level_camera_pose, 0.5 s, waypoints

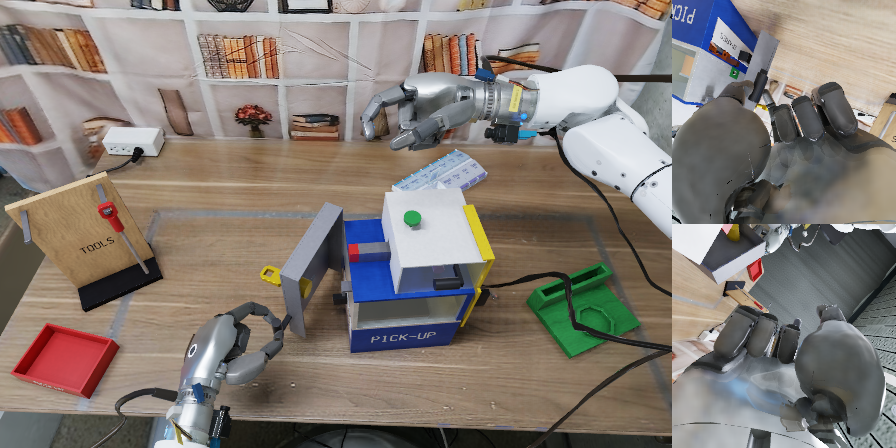R 62 362 431, -64 24 -73, 70 -20 -68, 32, tips -56 -136 238, -53 -176 237, -21 -135 138, -1 -137 134, 13 -143 127. L -98 658 310, 70 54 47, -56 0 83, 14, tips -59 154 215, -61 178 216, -33 154 123, -15 157 118, 1 164 112. Camera 789, 0 78 63, 100 0 0
R516591358436524427570480432032t500500500i500500500m500500500r500500500l500500500 L476665327570554547444500583014t500500500i500500500m500500500r500500500l500500500

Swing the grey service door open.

R516591358436524427570480432034i500501500 L454664358556572540442500581000
